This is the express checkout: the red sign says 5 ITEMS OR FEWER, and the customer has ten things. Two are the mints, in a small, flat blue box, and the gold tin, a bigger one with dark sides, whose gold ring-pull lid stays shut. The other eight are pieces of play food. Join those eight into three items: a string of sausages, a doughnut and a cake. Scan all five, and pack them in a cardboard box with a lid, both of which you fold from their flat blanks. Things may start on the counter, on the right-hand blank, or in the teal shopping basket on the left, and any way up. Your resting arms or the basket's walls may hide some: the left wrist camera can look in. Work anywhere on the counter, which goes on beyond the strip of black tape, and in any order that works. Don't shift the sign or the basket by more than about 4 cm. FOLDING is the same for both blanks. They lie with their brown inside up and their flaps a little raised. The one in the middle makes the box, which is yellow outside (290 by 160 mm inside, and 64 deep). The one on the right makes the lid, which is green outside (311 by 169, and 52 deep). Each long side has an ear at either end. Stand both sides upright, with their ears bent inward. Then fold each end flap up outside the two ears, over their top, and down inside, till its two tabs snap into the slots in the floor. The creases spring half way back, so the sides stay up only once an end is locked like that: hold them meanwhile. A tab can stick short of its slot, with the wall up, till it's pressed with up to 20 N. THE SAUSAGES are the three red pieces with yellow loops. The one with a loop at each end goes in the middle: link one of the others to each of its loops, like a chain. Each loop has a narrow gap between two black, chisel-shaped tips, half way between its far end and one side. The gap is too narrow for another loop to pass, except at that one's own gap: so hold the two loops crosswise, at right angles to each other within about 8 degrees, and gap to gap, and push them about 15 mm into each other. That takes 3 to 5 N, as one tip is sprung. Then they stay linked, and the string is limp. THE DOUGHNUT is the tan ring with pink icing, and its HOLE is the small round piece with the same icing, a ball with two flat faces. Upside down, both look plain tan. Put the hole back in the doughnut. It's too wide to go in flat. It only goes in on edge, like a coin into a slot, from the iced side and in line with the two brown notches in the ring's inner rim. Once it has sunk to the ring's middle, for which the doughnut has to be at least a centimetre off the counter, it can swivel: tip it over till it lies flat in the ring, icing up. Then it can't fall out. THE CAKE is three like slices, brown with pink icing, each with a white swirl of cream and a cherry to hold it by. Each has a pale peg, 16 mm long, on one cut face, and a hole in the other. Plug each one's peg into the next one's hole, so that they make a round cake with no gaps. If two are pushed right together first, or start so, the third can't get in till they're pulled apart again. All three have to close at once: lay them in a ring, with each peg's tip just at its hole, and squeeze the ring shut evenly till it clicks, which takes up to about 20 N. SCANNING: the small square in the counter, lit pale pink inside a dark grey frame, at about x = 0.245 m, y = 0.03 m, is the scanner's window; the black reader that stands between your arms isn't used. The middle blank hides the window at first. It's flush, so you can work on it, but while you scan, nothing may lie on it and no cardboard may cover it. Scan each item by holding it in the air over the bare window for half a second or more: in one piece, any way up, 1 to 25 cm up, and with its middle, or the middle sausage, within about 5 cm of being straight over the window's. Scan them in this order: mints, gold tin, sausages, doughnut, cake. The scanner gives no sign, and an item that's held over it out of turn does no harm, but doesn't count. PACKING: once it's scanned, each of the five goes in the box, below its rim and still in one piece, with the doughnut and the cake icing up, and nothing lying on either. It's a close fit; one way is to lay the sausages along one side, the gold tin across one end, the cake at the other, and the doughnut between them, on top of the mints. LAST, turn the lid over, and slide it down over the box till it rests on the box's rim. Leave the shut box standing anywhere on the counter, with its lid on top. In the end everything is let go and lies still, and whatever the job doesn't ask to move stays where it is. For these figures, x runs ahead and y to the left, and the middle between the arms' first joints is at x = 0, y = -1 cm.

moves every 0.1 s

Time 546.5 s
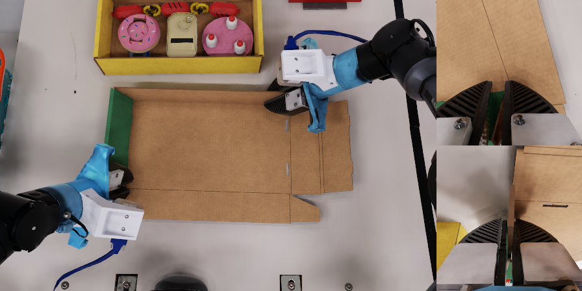C574 R522668319437578498504501400004 L456665278528590532466541415012

R502501502498505499497 L503500499
R502501502498505499497 L503500499
R502501502498505498497 L503500499
R502501502498505498497 L503500499
R502501502498505499497 L503500499
R502501502498505499497 L503500499
R502501502498505498497 L502500499
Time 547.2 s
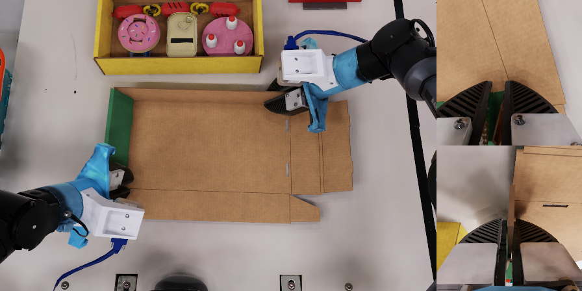C574 R522668319437578498504501400004 L457665278528591531466540415012

R502501502498505499497
R502501502498505499497
R502501502498505498497
R502501502498505499497
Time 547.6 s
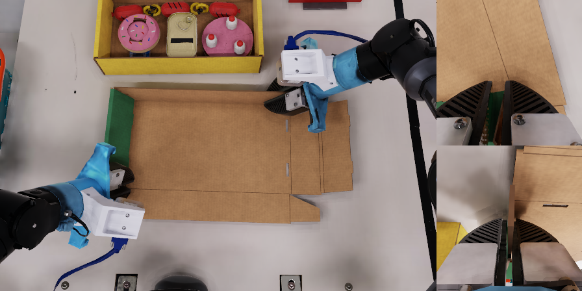C574 R522668319437578498504501400004 L457665278529591531466540415012

R502501502498505499497 L508498499499500499488
R502501502498505498497 L514495499499500499488
R502501502498505499497 L520494501499498499489
R502501502498505499497 L522494504498497499491
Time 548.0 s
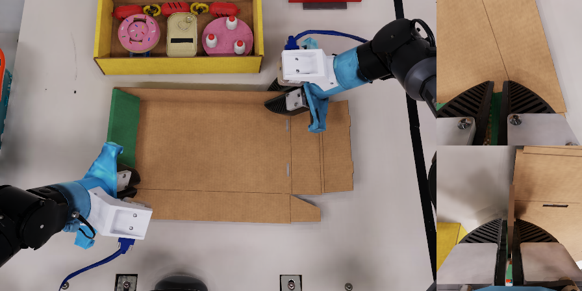C574 R522668319438578498503501400004 L460664277528591529466538414008

R501501502498505499497 L524494509494493497492
R499501502498504499497 L526493513492492495493
R497501501498504499497 L527493515492491494494
R494501500498503499497 L523493514496493494494
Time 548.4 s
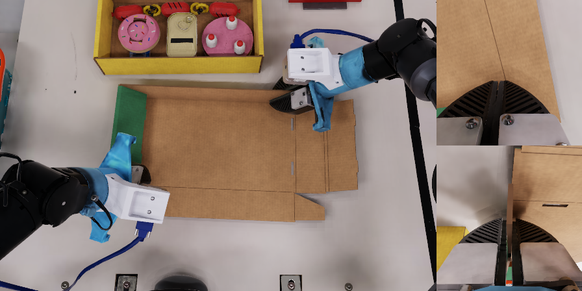C574 R524668319438579498503500400003 L467663279528594521473529408000

R492501499498502500497 L521491516499494495500
R495499505499505499498 L512496507496495498500
R499500510499509499499 L508502499493496500500
R500500514500511499499 L500500500500500500500
